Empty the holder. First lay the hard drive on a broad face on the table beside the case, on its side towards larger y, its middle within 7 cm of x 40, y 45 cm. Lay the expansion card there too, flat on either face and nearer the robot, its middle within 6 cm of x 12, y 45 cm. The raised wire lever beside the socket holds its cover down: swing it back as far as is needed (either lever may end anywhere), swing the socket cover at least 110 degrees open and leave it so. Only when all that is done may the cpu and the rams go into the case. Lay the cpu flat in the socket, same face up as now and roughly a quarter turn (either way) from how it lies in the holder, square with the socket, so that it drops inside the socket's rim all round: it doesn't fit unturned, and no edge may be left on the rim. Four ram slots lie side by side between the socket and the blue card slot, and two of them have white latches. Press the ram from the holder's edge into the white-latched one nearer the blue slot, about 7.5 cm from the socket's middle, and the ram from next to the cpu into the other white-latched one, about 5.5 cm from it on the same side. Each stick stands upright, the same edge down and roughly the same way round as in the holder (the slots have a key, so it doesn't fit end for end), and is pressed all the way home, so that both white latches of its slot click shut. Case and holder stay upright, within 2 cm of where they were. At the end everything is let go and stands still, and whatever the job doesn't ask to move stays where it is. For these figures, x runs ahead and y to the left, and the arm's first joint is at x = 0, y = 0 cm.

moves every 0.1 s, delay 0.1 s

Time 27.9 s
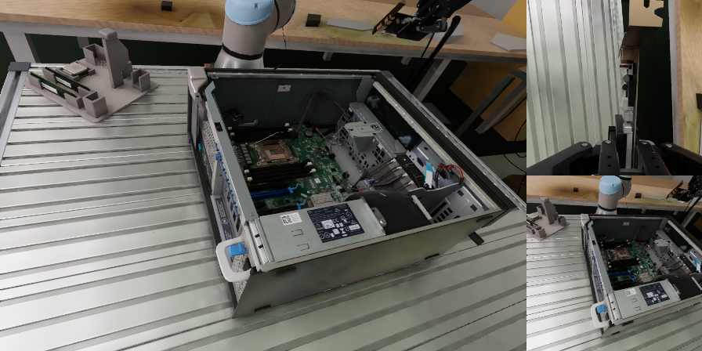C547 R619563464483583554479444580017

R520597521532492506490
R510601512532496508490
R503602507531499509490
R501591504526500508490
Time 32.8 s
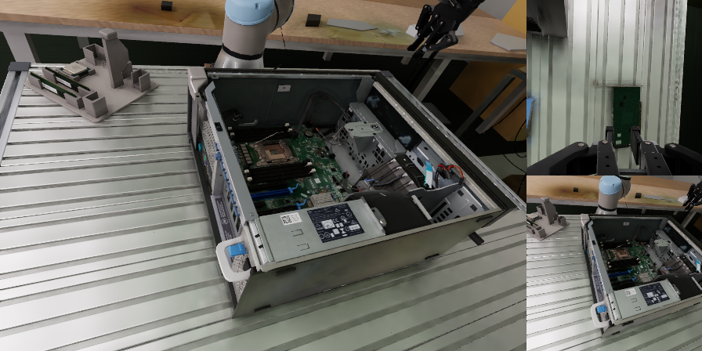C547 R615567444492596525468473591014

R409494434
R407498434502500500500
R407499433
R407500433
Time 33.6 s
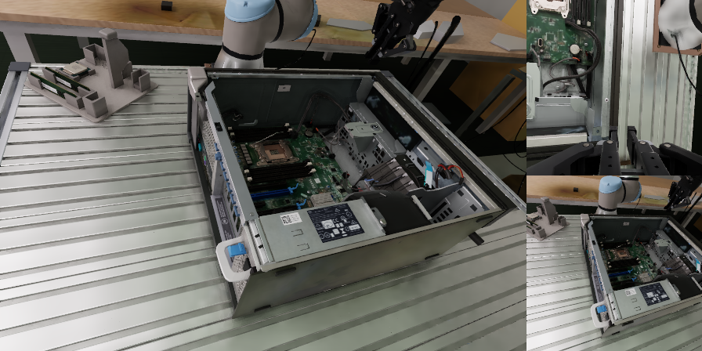C547 R572566410492596528468471590014

R406504434
R406508434502500500500
R412526438
R418542442
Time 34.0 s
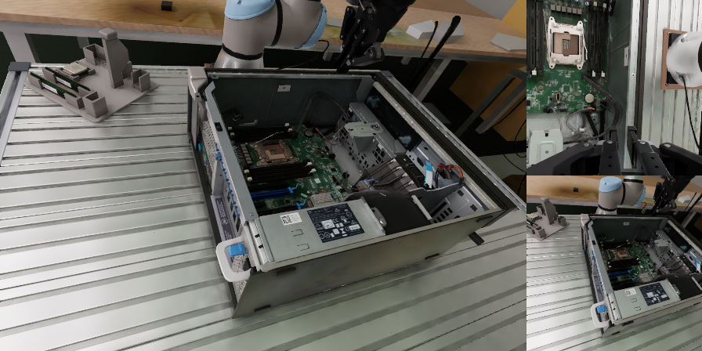C547 R550567393492596529468470590014

R435564455
R451581466
R468581479
R481576489
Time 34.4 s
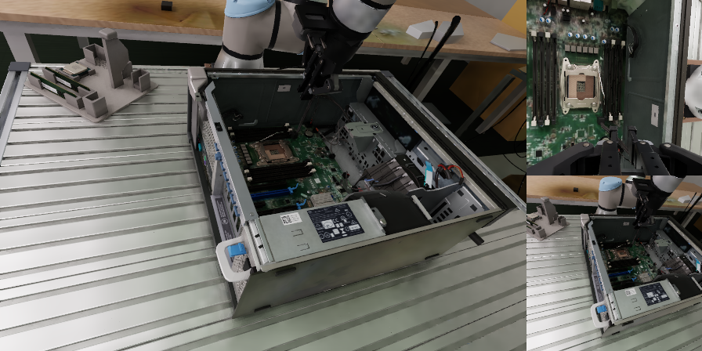C547 R536582382492595529468470590014

R490555495
R495536498
R497520500
R498510500
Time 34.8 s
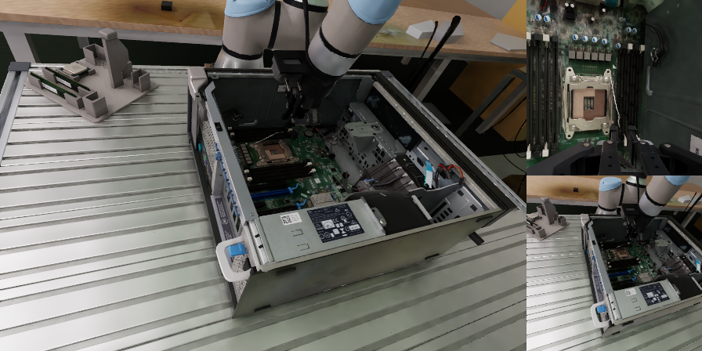C547 R533595380492595529468470590014

R499505500
R499502500
hold
hold
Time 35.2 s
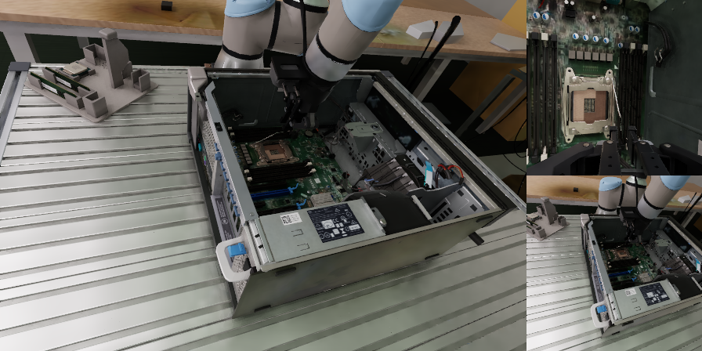C547 R533596380492595529468470590014

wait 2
R500507503
R499516506
R499522508
R498525509
R498524508
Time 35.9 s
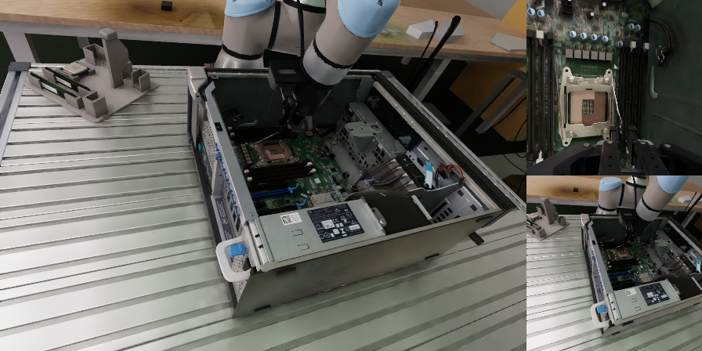C547 R533600382492595530468469590014

R498522508
R499516505
R499510504
R500506502501500501486
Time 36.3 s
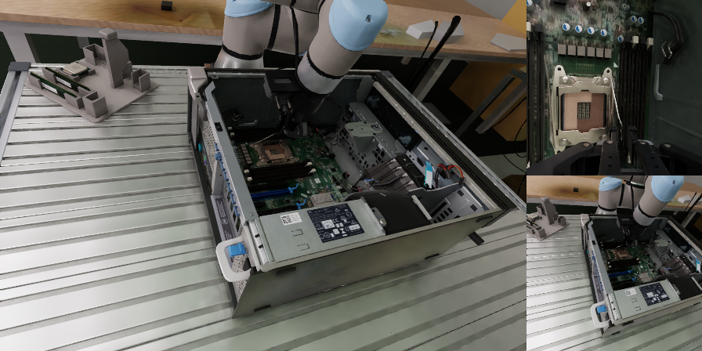C547 R532605383492595530468469590014

R500503501501500501486
R500502500500500501486
hold
R500500500500500500494
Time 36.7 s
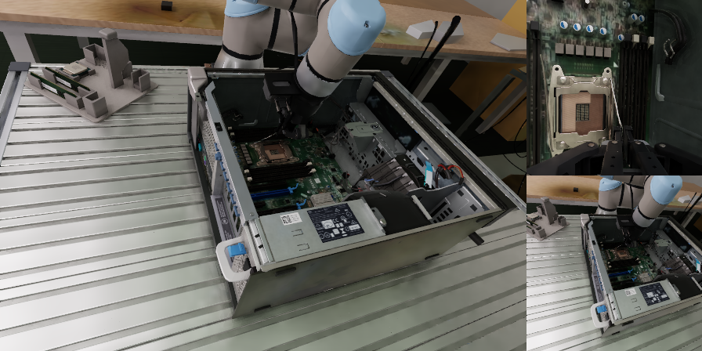C547 R532606383491595530468469590004

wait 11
R498495500500498499496
R496490499500496499496
R494486499501494498496
R492483498501492498496
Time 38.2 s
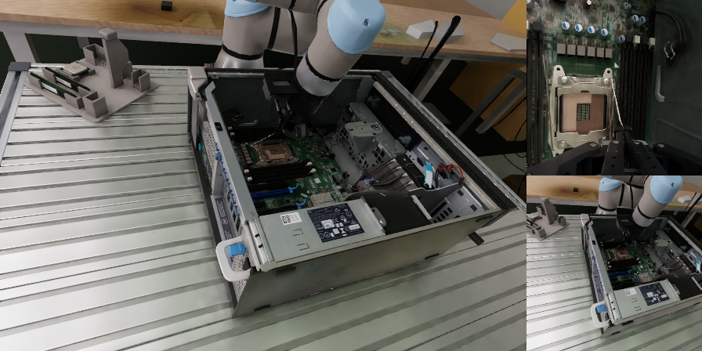C547 R532604383492595530466469589005

R490482497501491498496
R488482496501491498496
R486483496501490497496
R485484495501489497496
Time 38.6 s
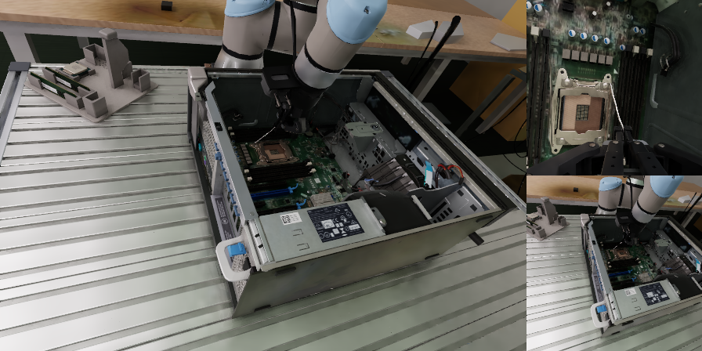C547 R529600383492595530459469586005

R484485494501487496495
R483485494501485496495
R482487493501482495495
R481488493501480495495
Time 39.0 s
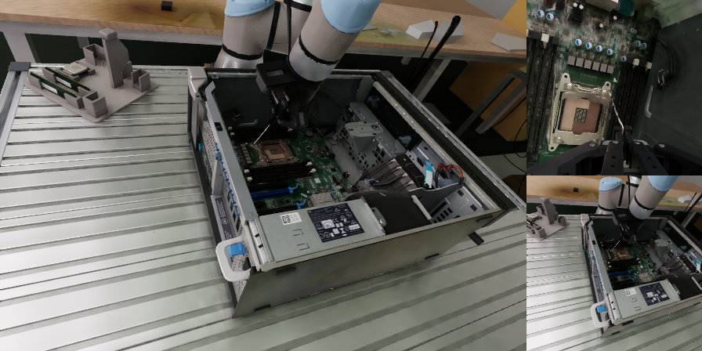C547 R526597382492595531449470580005

R480489492501475495514
R480490492501471495508
R482492493502466495508
R484494493502462494508
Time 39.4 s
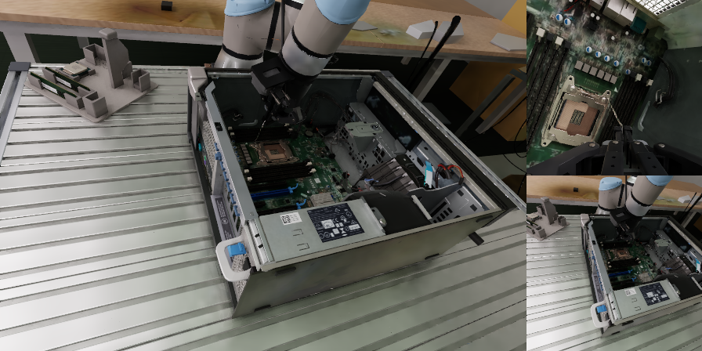C547 R521595381490595530431471567010

R488496493503459493500
R489497494503458493500
R490498495504457493500
R490498495505456493500
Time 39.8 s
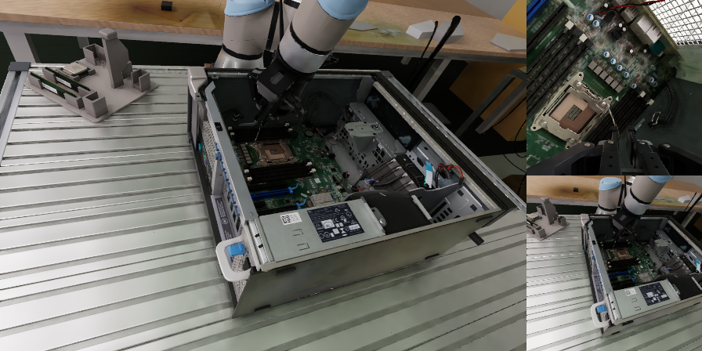C547 R518594379485595529412474539013

R490499495505456494500
R490499495506457495500
R487500494505462498500
R484501494504467501500
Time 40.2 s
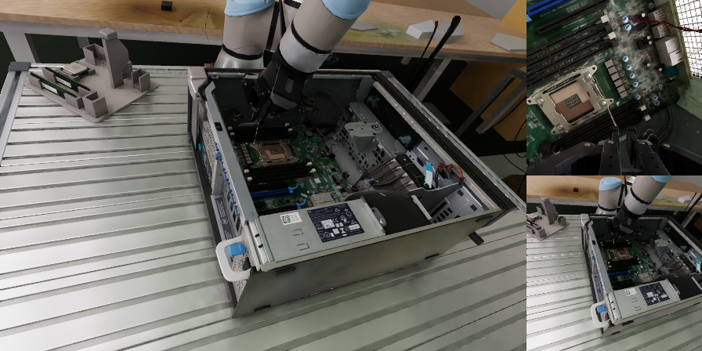C547 R516594379480594527403478504013

R482503493504471501500
R481504493504474500500
R486503494503481499500
R490502495502488499500
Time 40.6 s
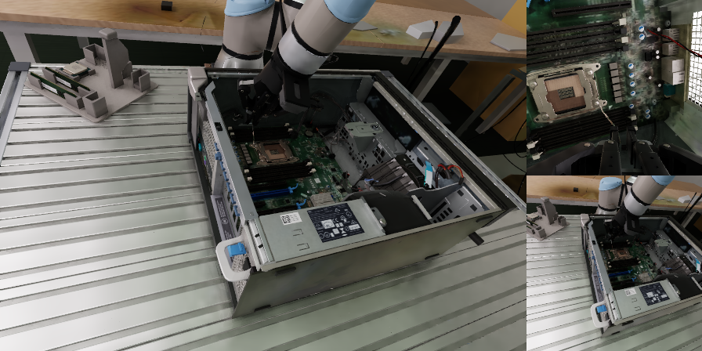C547 R512595377473593525405478480013

R494501497501493500500
R497500498500497500500
R498500498
hold
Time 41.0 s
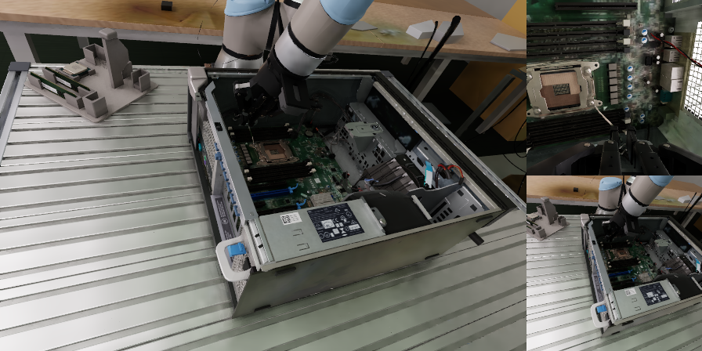C547 R510595377472593524406479474013

hold
hold
hold
hold
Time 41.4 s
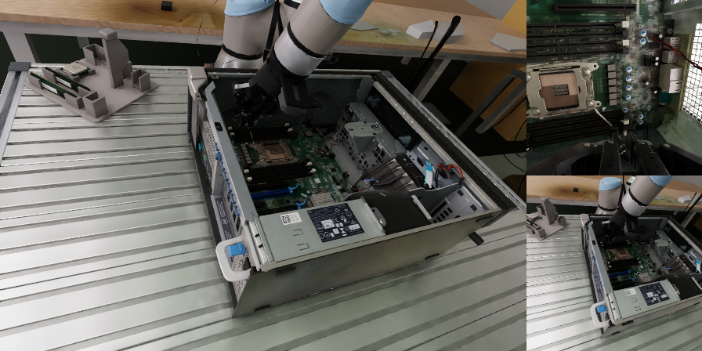C547 R510595376472593524406478474013

R505497489
R509493479501500499500
R522499482511498492500
R534505489522496485500
R535520501532496486500
R532532509539497489500
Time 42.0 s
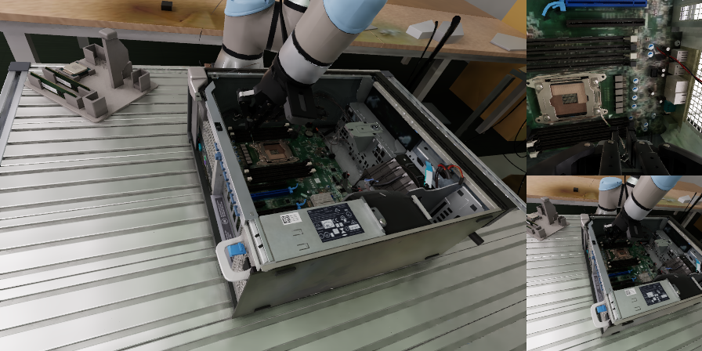C547 R515596373478591534405488471013

R522537511533498494500
R514538509525498498500
R508528506516499499500
R504519503509499500500
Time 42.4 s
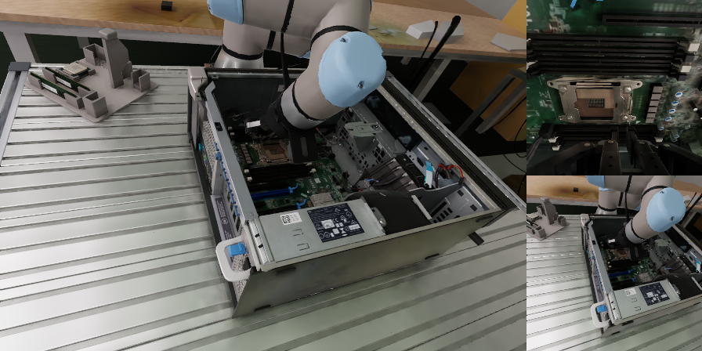C547 R520604375481580556406500467013

R503510502504500500500
R502505501
R501502500
hold
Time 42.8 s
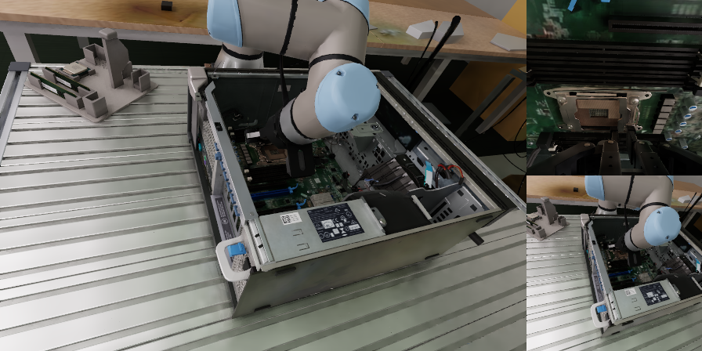C547 R521607376481578559406501467013

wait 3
R500500500
R500501500
R500502500
R500503500
R501504501
R501504502
R501505502
